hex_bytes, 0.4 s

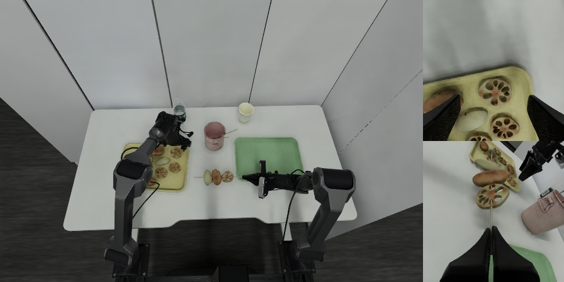R 158 968 392, -87 40 29, 0 -59 81, 1. L -147 974 542, 2 100 8, 96 1 -29, 82. Camera 1034, 1 86 50, 100 -2 0

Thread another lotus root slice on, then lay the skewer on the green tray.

800800800800800800FFF7FC8058077FB7FA801297
